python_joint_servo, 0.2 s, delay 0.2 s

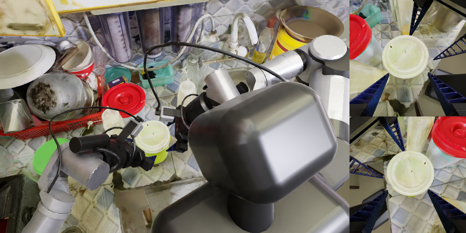R joints -93 -75 78 -133 103 -46 120, 352 -38 141, 32 53 -79, 86 -52 0, 102. L joints -39 57 -20 -127 77 72 97, 360 57 136, 26 -64 -72, -93 -38 0, 102. Camera 1 148 824, 49 -30 -82, -52 -86 0
right.servo_j([-1.622, -1.308, 1.370, -2.314, 1.794, -0.804, 2.095])
right.gripper.move(0.102)
left.servo_j([-0.685, 0.997, -0.353, -2.225, 1.353, 1.261, 1.687])
left.gripper.move(0.102)

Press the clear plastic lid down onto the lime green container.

right.servo_j([-1.620, -1.430, 1.356, -2.367, 1.707, -0.781, 2.004])
right.gripper.move(0.103)
left.servo_j([-0.629, 1.079, -0.255, -2.236, 1.461, 1.263, 1.742])
left.gripper.move(0.103)
